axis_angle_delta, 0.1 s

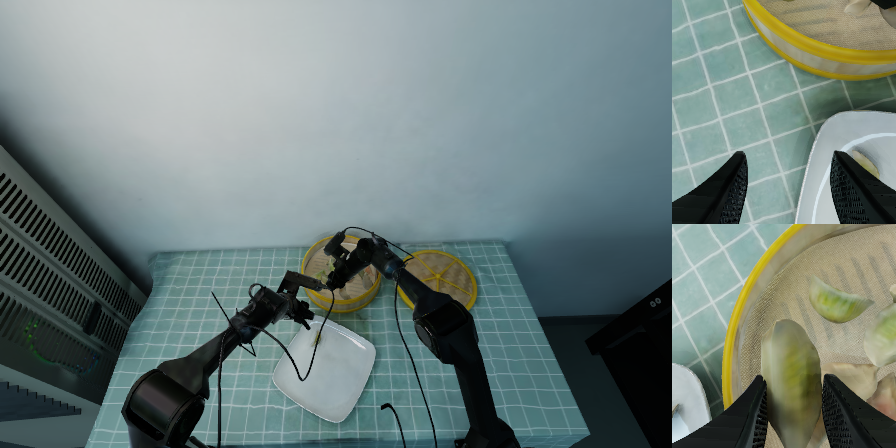R 441 17 103, 14 47 -87, 82 -54 -16, 29. L 343 126 128, 43 -9 -90, -37 -93 -9, 44. Camera -80 -1 950, 66 0 -75, -3 -100 -3

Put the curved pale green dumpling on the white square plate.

right position: -5.8 -5.5 2.7; rotation: -0.06 -0.05 -1.00 9.4; gripper: 2.5
left position: 4.7 1.3 0.1; rotation: 0.08 0.18 -0.98 11.5; gripper: 4.5
